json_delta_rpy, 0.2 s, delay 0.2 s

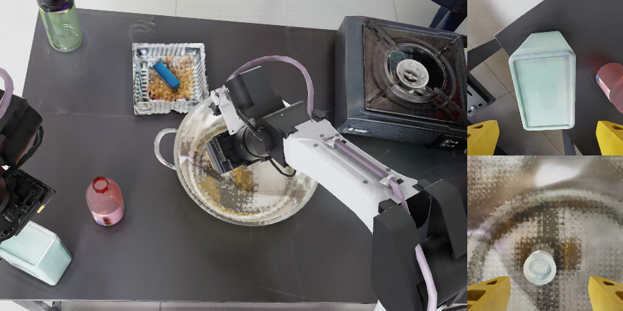R 382 -107 66, 32 16 -94, 45 -89 0, 55. L 199 217 186, -1 0 -100, 84 -54 0, 72. Camera 8 24 861, 41 -15 -90, -5 -99 14

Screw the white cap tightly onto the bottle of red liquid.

{"right": {"position": {"x": -0.6, "y": -0.3, "z": -6.5}, "rotation": {"roll": -0.1, "pitch": -0.1, "yaw": 0.0}}}
